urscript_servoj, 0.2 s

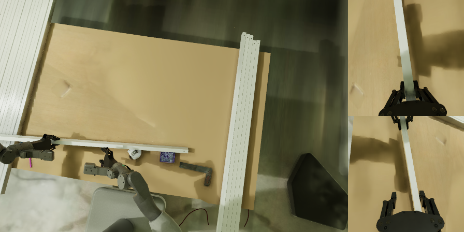R joints 20 22 -44 -103 -24 30 49, 400 76 112, 32 66 -68, 91 -3 41, 51. L joints -20 72 45 -91 -6 -7 -41, 427 316 61, 39 -47 -79, -90 -2 -43, 19. Camera 360 -260 1466, 20 4 -98, 18 -98 0
servoj([0.3430, 0.3786, -0.7685, -1.7955, -0.4153, 0.5288, 0.8608]) # right
rq_move(77) # right
servoj([-0.3532, 1.2505, 0.7836, -1.5869, -0.1080, -0.1218, -0.7123]) # left
rq_move(189) # left

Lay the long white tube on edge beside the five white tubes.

servoj([0.3699, 0.3527, -0.8092, -1.7705, -0.4344, 0.5205, 0.8746]) # right
rq_move(76) # right
servoj([-0.3106, 1.2857, 0.7886, -1.6564, -0.1173, -0.0910, -0.6703]) # left
rq_move(255) # left
